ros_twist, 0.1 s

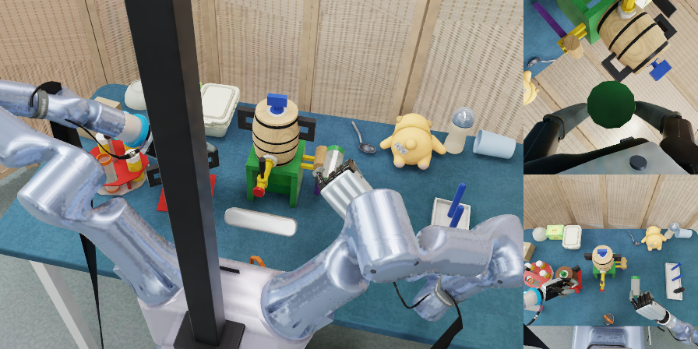R 311 -132 277, 88 38 -28, -11 74 66, 37, tips 3 70 132, 5 129 139, -7 87 84, -25 86 81, -44 91 80. L 325 139 283, -3 -100 -1, 66 -2 -75, 49, tips -1 59 137, 1 129 145, 11 83 87, 29 84 82, 48 90 80. Camera -438 -171 1050, 67 17 -72, 24 -97 0

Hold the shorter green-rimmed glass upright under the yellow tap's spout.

right_twist: {linear: {x: -0.062, y: 0.099, z: 0.032}, angular: {x: -0.30, y: -0.51, z: 0.30}}
right_gripper: {position: 0.024}
right_thumb: {thumb_x: 0.000, thumb_y: 0.000, thumb_z: 0.000}
right_index: {index_x: 0.000, index_y: 0.000, index_z: 0.000}
right_middle: {middle_x: 0.000, middle_y: 0.000, middle_z: 0.000}
right_ring: {ring_x: 0.000, ring_y: 0.000, ring_z: 0.000}
right_little: {little_x: 0.000, little_y: 0.000, little_z: 0.000}
left_twist: {linear: {x: 0.037, y: -0.130, z: 0.054}, angular: {x: 0.06, y: 0.22, z: -0.16}}
left_gripper: {position: 0.056}
left_thumb: {thumb_x: 0.000, thumb_y: 0.000, thumb_z: 0.000}
left_index: {index_x: -0.001, index_y: 0.009, index_z: 0.001}
left_middle: {middle_x: 0.000, middle_y: 0.000, middle_z: 0.000}
left_ring: {ring_x: 0.000, ring_y: 0.000, ring_z: 0.000}
left_little: {little_x: 0.000, little_y: 0.000, little_z: 0.000}
